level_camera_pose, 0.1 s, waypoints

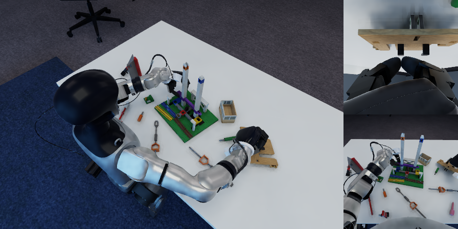R 324 721 376, 72 69 1, -1 -1 100, 0, tips -11 82 124, -10 90 122, -49 43 59. L 39 731 641, 26 84 -48, 79 10 61, 21, tips 7 67 126, 8 96 132, 46 40 57. Camera 794, 0 81 58, 100 0 0
R581680344572569501499499600000t500500500i500500500m500500500 L510683410526584452579510561021t500500500i500500500m500500500

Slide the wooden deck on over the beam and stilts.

R582681344572569501499499600028t500498501 L510683410526584453579509560027t500501500i500499500
